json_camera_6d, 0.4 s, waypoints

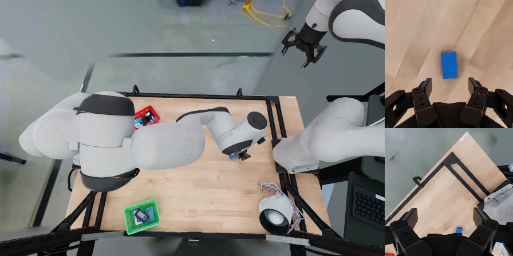R 405 -275 717, -2 41 91, 70 66 -28, 85. L 211 111 877, 0 42 91, 46 81 -37, 58. Camera 930, 2 -41 -91
{"right": {"position": [0.405, -0.275, 0.717], "rotation": [0.716, -0.632, 0.297, 0.698, 0.657, -0.285], "gripper": 0.085}, "left": {"position": [0.211, 0.111, 0.877], "rotation": [0.888, -0.419, 0.190, 0.460, 0.807, -0.371], "gripper": 0.058}}

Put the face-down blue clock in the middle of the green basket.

{"right": {"position": [0.405, -0.275, 0.717], "rotation": [0.716, -0.632, 0.296, 0.698, 0.657, -0.285], "gripper": 0.085}, "left": {"position": [0.224, 0.111, 0.894], "rotation": [0.858, -0.462, 0.223, 0.513, 0.785, -0.348], "gripper": 0.058}}
